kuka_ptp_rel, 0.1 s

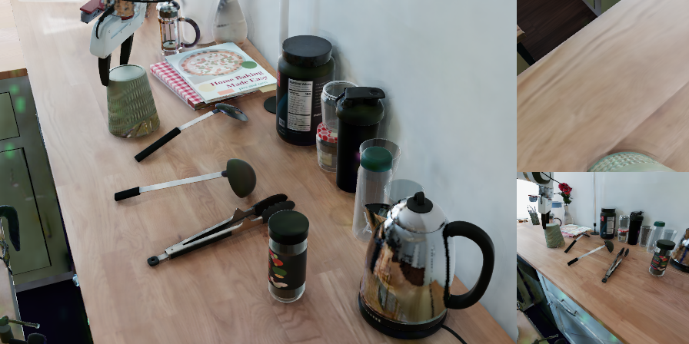R joints 14 0 17 -116 11 112 -67, 440 309 145, -16 14 -98, 66 75 0, 86. Camera 154 -1156 893, 33 74 -58, 91 -41 0

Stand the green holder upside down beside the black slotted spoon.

PTP_REL {A1 -0.34, A2 0.45, A3 -0.27, A4 0.45, A5 0.75, A6 -0.50, A7 -0.65}
GRIP(45.7)
